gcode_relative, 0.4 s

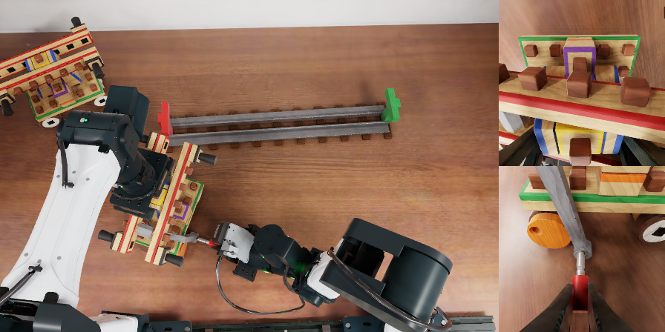R 181 95 35, 29 82 -49, 94 -33 0, 14. L 247 194 183, -5 -13 -99, 94 -33 0, 64. Camera 31 29 898, 35 0 -94, -3 -100 -1

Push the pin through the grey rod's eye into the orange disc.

T1 G91 G1 X1.6 Y3.9 Z-1.4 A0.0 B0.0 C0.0 S0.0
T2 G91 G1 X0.0 Y0.0 Z0.0 A0.0 B0.0 C0.0 S23.0
